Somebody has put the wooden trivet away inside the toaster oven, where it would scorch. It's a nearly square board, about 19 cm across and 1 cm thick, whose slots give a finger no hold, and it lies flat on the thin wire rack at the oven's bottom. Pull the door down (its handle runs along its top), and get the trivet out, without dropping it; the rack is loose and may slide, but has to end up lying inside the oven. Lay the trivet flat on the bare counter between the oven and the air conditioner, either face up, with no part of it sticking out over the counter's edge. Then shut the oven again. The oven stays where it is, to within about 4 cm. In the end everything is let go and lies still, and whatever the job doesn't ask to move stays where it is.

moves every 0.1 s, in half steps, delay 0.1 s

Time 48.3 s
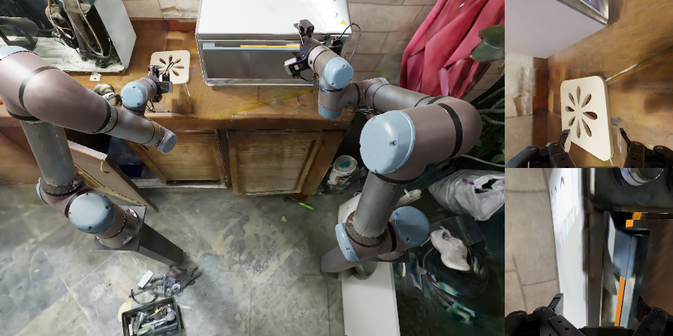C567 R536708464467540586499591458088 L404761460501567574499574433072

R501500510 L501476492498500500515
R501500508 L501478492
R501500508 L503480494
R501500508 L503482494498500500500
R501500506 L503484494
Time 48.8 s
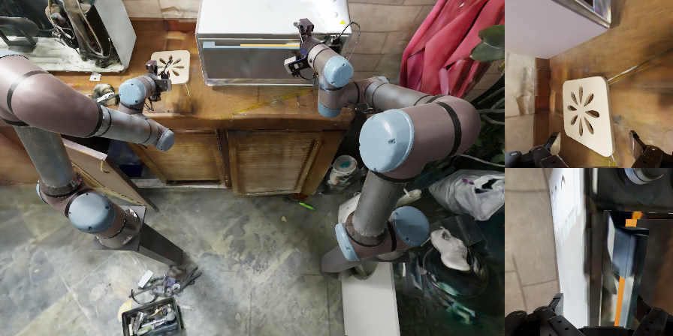C567 R536708465467540586499591458088 L404759459501568573500573432088

R501500506 L502486496
R501500506 L502486496
R501500506 L502488496
R501500506 L502488496
R502500504 L502488496
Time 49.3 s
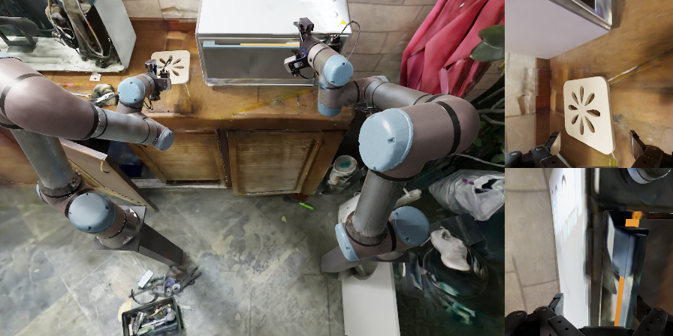C567 R536708465467540586499591458088 L404757458500569573500573431087

L502490496
R502500502 L502490496
L502490498
R502500502 L502490498
R500500504 L500490498498500500500
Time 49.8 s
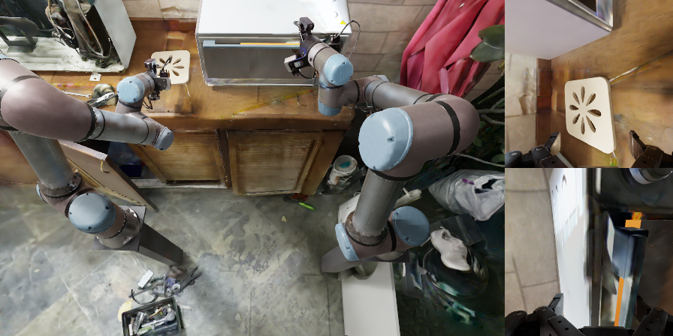C567 R536708466467540586499591458088 L404755458500569573500573431087

L500490496
L502490496
R500500502 L502490498
L502490498
L502492500
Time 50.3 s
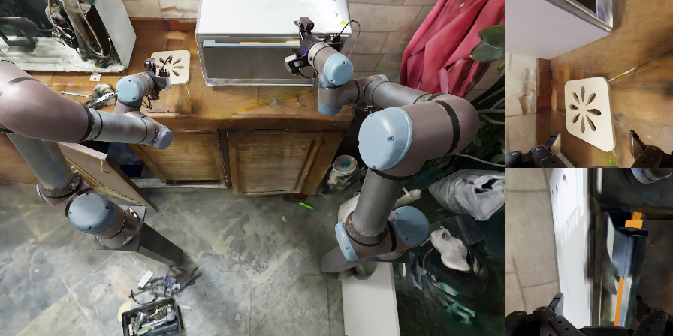C567 R536708466467540586499591458088 L404755457500569572499572431087

L502494500
L504496500
L504496500
L504496500
L502496500
L502498500
hold
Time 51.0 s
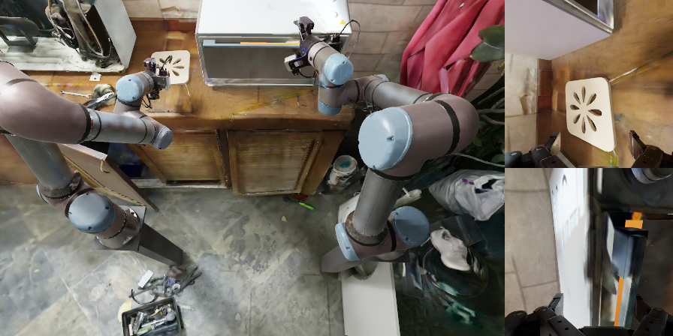C567 R536708467467540586499591458088 L404754457501569572500572431087

hold
hold
R500500502
hold
hold
R500500504
hold
hold
R500500504
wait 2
R500500502
R500500502
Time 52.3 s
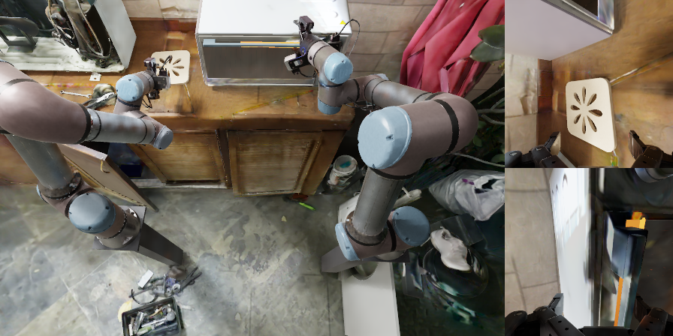C567 R536708468467540586499591458088 L404754457501569572500572431087

hold
R502500502
R502500502
R502500502
R500500504
hold
hold
R500500502
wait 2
R500500498
R500500496
R503498494
R503498492
R503498492
R506488483
R509480473
R517466450
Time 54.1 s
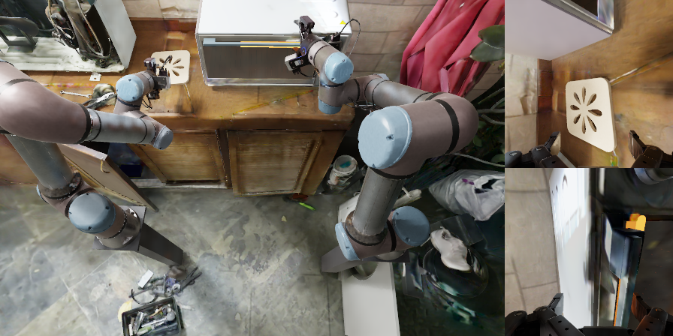C567 R536708467467540585499590457088 L404754457501569572500572431087

R525454432
R531444417
R534438409
R531442415
R528448425
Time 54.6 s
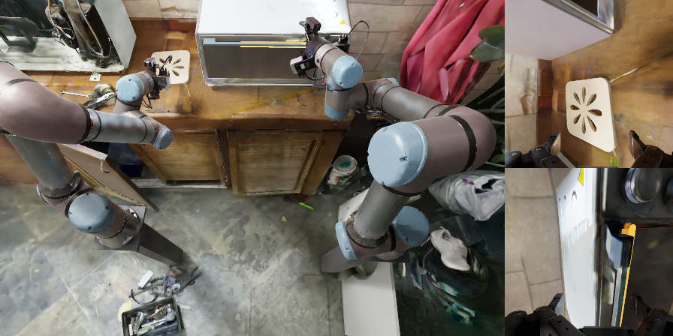C567 R540701458467540585499591458088 L404754457501569572500572431087

R520464448
R512478465
R506488481
R503494488
R501496494
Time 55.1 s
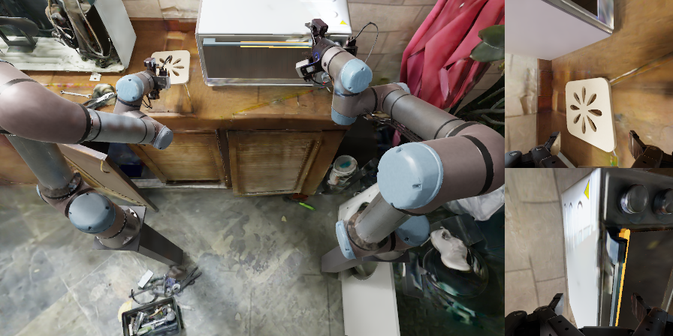C567 R543696450467540586499591458088 L404754457501569572500572431087

R500498496
hold
hold
hold
hold
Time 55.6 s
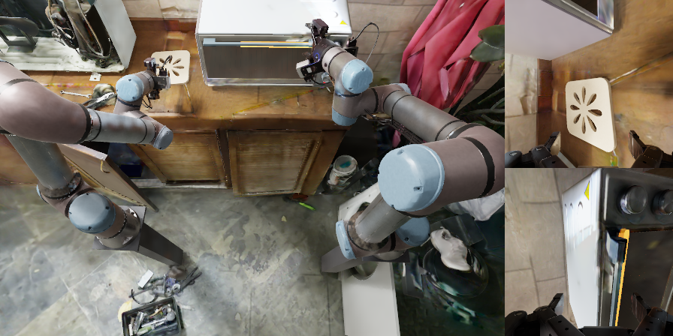C567 R543696450467540586499591458088 L404754457501569572500572431087

hold
hold
hold
hold
hold
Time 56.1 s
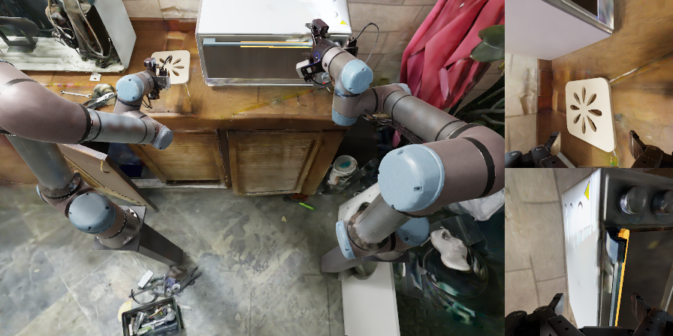C567 R543696449467540586499591458088 L404754457501569572500572431087

hold
hold
hold
hold
hold
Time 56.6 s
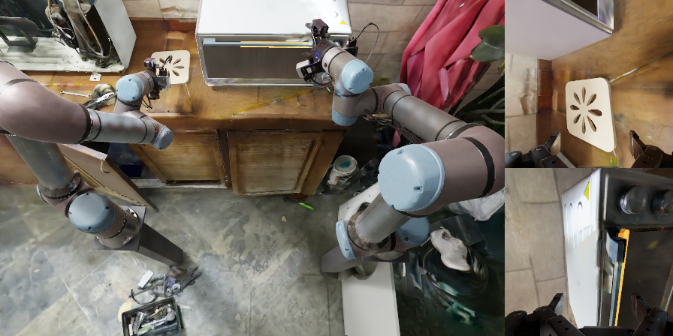C567 R543696450467540585499591458088 L404754457501569572500572431087

done
